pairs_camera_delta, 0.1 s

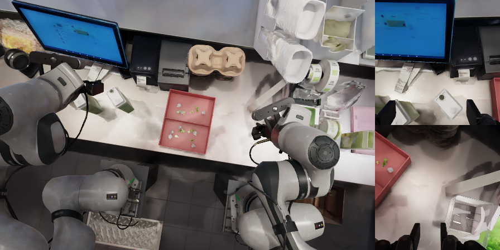R 271 -4 825, -5 -18 98, 91 -41 -3, 30. L -322 -141 728, 5 -36 93, 99 16 1, 89. Camera 1104, 0 -11 -99

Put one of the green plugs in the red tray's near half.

R: position x=-35 y=-3 z=+21 rotation rx=-1.7 ry=+0.7 rz=-9.2 grip=+1
